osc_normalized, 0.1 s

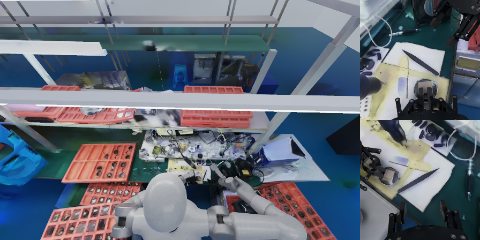R 335 -289 73, 44 37 -82, 63 -78 -1, 59. L 340 -165 28, 29 -82 -50, -94 -34 0, 6. Camera -56 -49 1276, 65 3 -76, 3 -100 -1

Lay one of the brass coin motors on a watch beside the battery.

[0.000, 0.000, 0.000, 0.000, 0.000, 0.000, -0.70, 0.000, 0.000, 0.000, 0.000, 0.000, 0.000, 0.39]
